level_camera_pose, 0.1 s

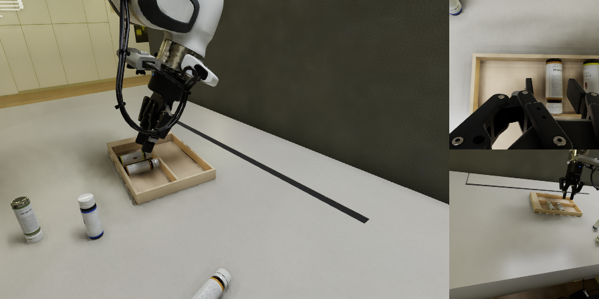R -179 252 545, -43 87 -23, -51 -2 86, 43. Camera 334, -1 44 90, 100 1 0
R455563386457587477449498586043

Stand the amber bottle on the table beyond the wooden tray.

R458566390454585473449500586044
